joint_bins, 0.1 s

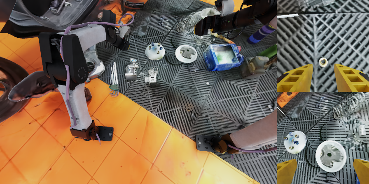R joints 6 115 106 -43 -17 -4, 517 -208 191, 55 35 -76, 33 -93 -19, 93. L joints -6 133 103 -29 13 20, 555 214 36, 47 -28 -84, -50 -87 1, 36. Camera 73 59 560, 29 6 -95, 8 -100 -4

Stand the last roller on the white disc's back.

128 128 128 128 128 128 252 128 131 127 133 128 128 99
